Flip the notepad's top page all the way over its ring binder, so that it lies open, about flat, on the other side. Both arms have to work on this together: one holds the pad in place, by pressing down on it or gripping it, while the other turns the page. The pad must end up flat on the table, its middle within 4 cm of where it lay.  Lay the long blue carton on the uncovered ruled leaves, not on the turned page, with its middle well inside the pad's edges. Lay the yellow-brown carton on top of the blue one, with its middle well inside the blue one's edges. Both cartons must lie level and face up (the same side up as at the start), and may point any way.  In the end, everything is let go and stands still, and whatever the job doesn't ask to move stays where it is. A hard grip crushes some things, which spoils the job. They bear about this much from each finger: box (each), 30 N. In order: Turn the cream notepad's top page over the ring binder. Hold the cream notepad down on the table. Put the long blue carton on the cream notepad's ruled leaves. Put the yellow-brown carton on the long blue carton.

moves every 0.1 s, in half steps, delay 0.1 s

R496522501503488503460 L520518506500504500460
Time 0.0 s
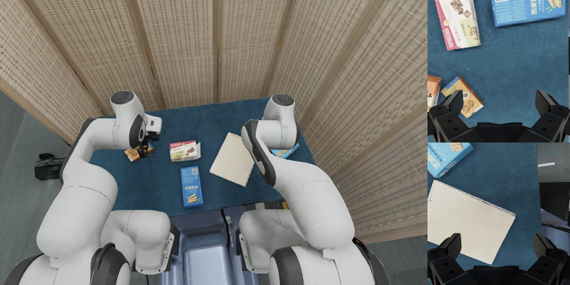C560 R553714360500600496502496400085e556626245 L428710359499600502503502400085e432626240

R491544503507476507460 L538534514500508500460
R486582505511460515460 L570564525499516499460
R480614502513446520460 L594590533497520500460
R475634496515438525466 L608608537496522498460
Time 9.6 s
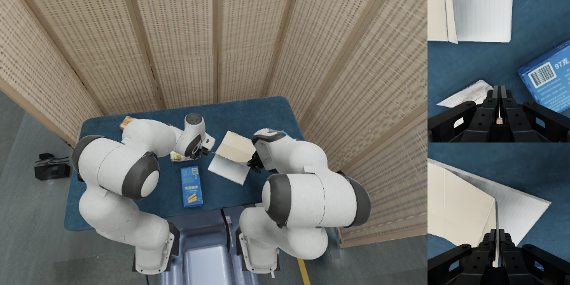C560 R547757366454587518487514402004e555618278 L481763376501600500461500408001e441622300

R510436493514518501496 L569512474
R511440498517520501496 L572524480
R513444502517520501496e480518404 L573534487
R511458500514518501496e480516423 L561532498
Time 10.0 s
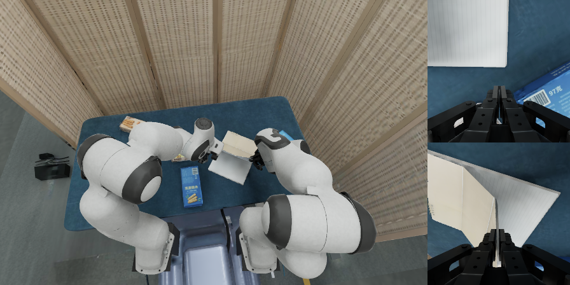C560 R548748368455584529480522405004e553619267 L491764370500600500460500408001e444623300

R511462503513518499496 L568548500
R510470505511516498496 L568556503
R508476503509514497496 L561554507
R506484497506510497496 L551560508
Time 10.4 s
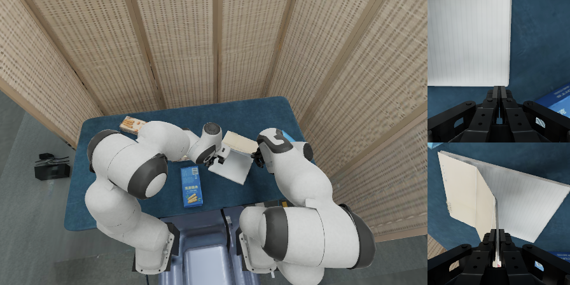C560 R550744371457582537474527407004e551620262 L499769368500600500460500408001e447625305

R503490492503508497496 L541558511
R503494489503506497496 L532556514
R502496487 L523544516
R502496487 L518540516
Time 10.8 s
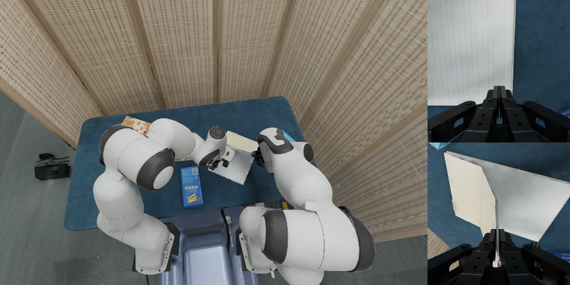C560 R550743371457582538473528408004e551620260 L503775367500600499460499408001e450628310

R502496487 L513534518
R502496487 L512532519
R500498492e487506482 L511526517
R500498494e488504490 L511526517
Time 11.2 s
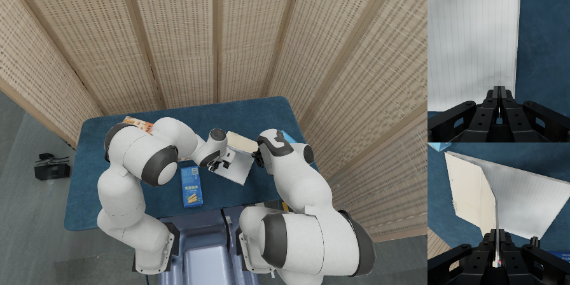C560 R550742370458582539472530409004e551621258 L504779367500600499461499408001e451630313

L511526515
L511524515
R503502503 L511524515
R503502503 L509524516
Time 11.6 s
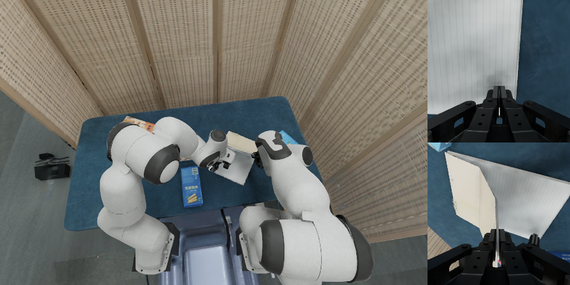C560 R550742369459582540471530409004e550622256 L504780367500600499461499408001e452631315

L509522516
L509520516
R497502503 L508516514
R497502503 L508514514
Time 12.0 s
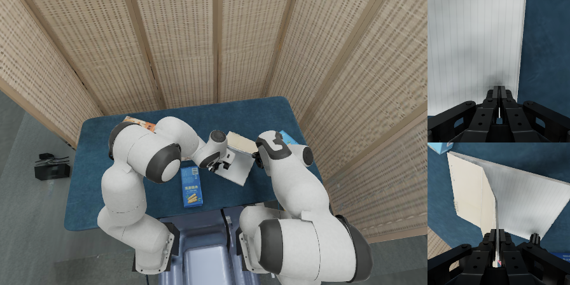C560 R551742369460582540471530409004e549622256 L504782367500600499461499408001e453632316

R497502503 L508512514
R497502503 L508512514
R497502503 L508512512
R497500503 L505510509
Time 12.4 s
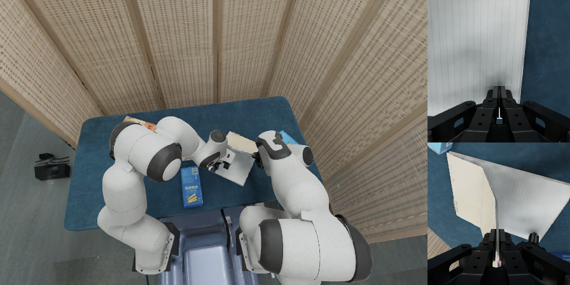C560 R551743369459582540471530409004e549621257 L504783368500600500461500408001e453632316

R498498504 L504506504
R497498506 L503506503
R498498504 L501506501
R497498503 L501506501
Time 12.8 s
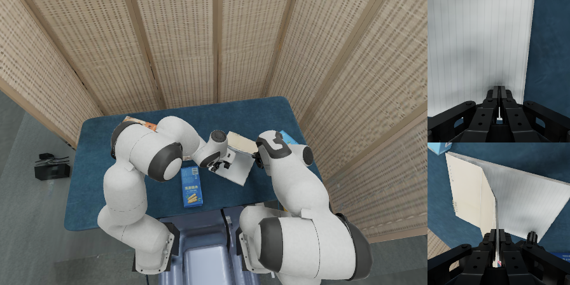C560 R551743369459582540471529409004e549621257 L505783369501600500461500408001e453633317

R496498501 L501506501
L500506500
L501506499
L501506499
L501506499
R500480508497498503496 L501502499
R504460519493500504496 L501500499
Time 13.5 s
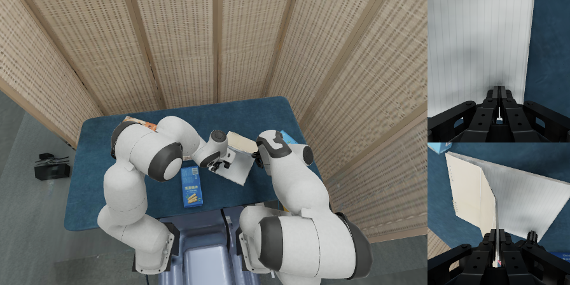C560 R550742370459582539471529409004e549621258 L505783369501600500461500408001e453633317

R514428539484502506496
R525402556478506509496
R537396578476508509496
R544404595473508509496 L500500494
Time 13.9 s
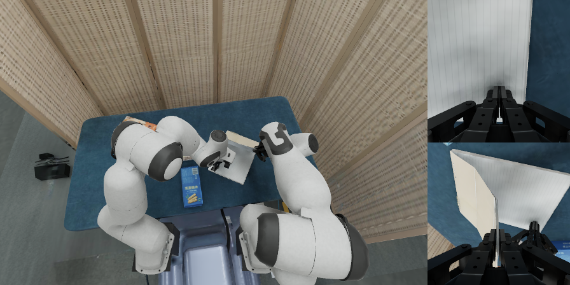C560 R552730377455583534471522407004e548621261 L505783370501600500462501408001e453633317

R545424605471508510496 L499500496
R548444614467506511496 L499502496
R552460621467506511496 L499502496
R556470628467506511496 L499504496
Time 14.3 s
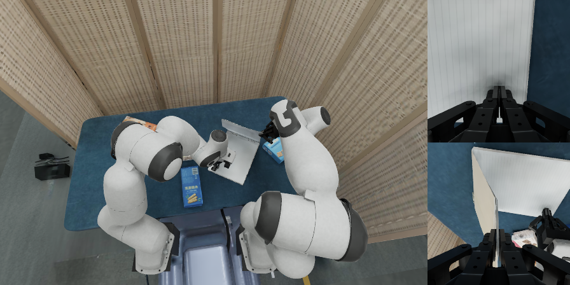C560 R558718391451584525469511406004e551619273 L505782370501600501461501408001e453633317

R560480633467506511496 L499504496
R563488635467506511496 L500504494
R568500638471506507496 L499504493
R574510644479504503496 L499502493
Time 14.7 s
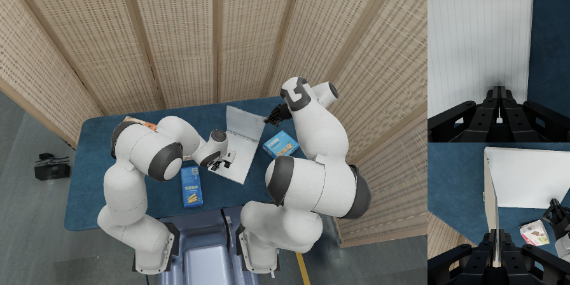C560 R565715409446583516468497405004e560620294 L505782370501600500462501408001e453633317

R572526643483504502496 L499502493
R574536639486504499496 L499502493
R571552630487504498496 L499500493
R570562626487504498496 L499500493
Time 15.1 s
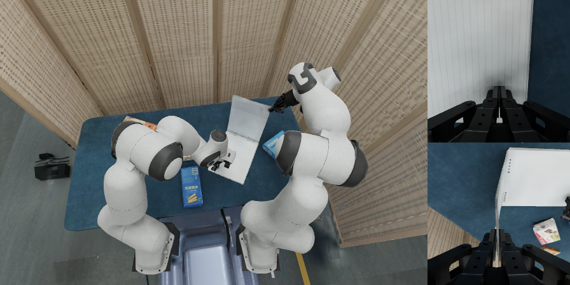C560 R573718428444582512468492406004e569627314 L505783370501600500462501408001e454633317

R568582617487504498496 L499500493
R569594613487504498496 L499500493
R565606603489504497496 L499500493
R563610597489504497496 L499500493
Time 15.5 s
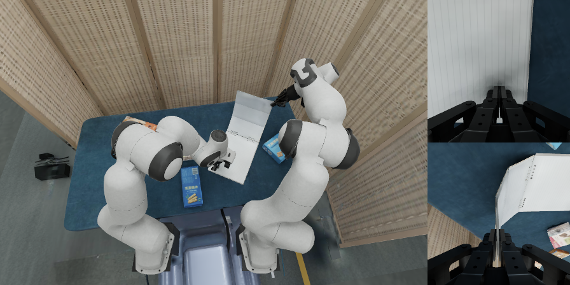C560 R579728441443581510469489406004e575638328 L505783370501600500461501408001e454633317

R555610583490504495496 L497500494
R550608574490504495496 L497500494
R542594557490504495496 L497500494
R536582545492506494496 L497500494
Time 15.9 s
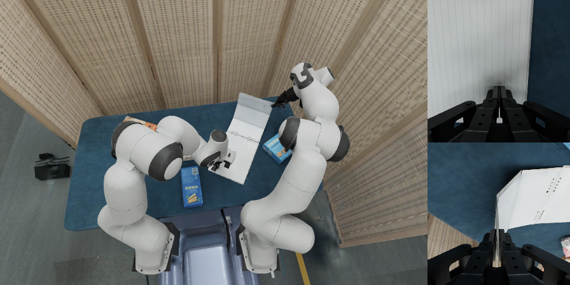C560 R585745453441581508469487406004e581653341 L505783370501600500461501408001e454633317

R530552529492506494540 L497500494
R526526519493504493540 L497500494
R519510509493504493540 L497500494
R517502506495504491537 L497500494
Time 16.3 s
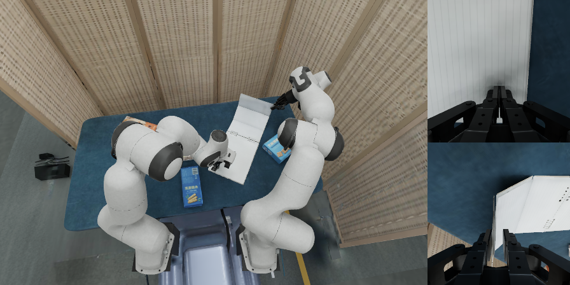C560 R587752456441580507469486406023e583661346 L505783370501600500461501408001e454633317

R517500503495504491528 L497500494
R514502501492504491520 L497500494
R511504500493504493511 L497500494
R507506502496504496500 L497500494
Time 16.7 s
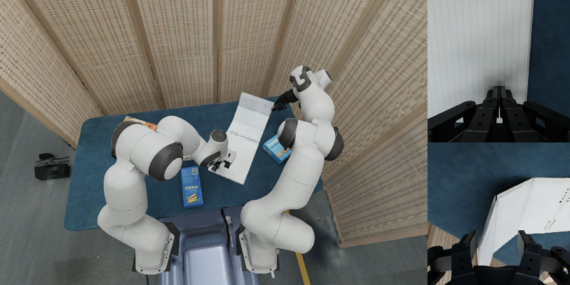C560 R588751456443582507467485407051e583661346 L505783370501600500461501408001e454633317

R501506501 L496500496
R499506501 L496500496
R499504501 L496500496
L497500494
